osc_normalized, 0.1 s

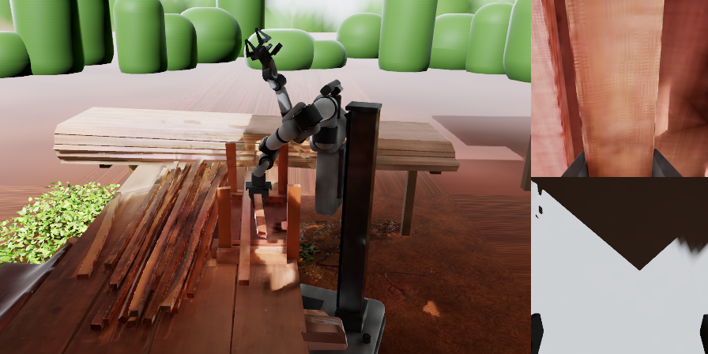R 435 -105 730, 37 40 84, -16 -86 48, 89. L 253 265 98, 1 0 -100, -91 -41 -1, 33. Base. Camera -421 1863 853, 35 -87 -34, -93 -37 0

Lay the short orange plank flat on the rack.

[0.000, 0.000, 0.000, 0.000, 0.000, 0.000, -0.99, -0.028, 0.014, -0.050, 0.008, 0.021, 0.010, 1.00, 0.000, 0.000, 0.000]
